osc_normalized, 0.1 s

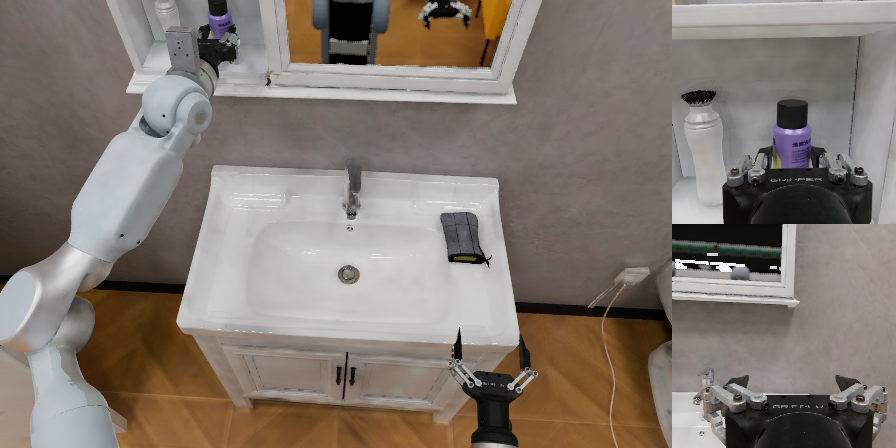R 392 -275 241, 100 -6 5, -6 -100 4, 101. L 876 246 500, 99 -1 -17, -1 -100 0, 44. Camera 38 -25 1051, 57 3 -82, 6 -100 0

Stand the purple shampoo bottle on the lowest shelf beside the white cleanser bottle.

[0.000, 0.000, 0.000, 0.000, 0.000, 0.000, -1.00, 0.012, 0.009, -0.021, -0.001, -0.002, 0.004, 1.00]
